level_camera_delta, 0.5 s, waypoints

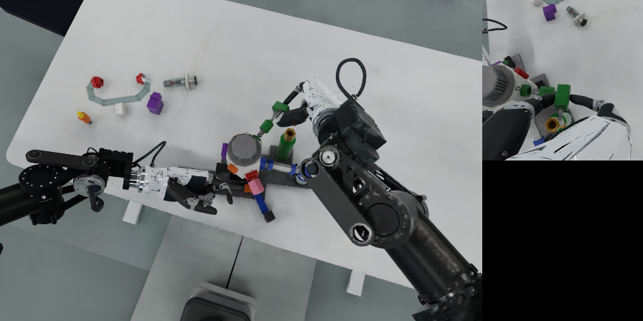R 64 574 266, -58 79 19, 50 16 85, 16, tips -1 108 196, -2 158 203, -11 117 143, -31 122 144, -48 129 144. L -49 625 90, 80 -36 -48, 59 64 49, 39, tips 26 97 198, 28 166 208, 31 119 145, 50 121 142, 66 128 140. Camera 760, -2 96 27, 100 2 0

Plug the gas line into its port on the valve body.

R500501499500500500484t500500500 L500500500500500500505t500500500i500500500r500500500
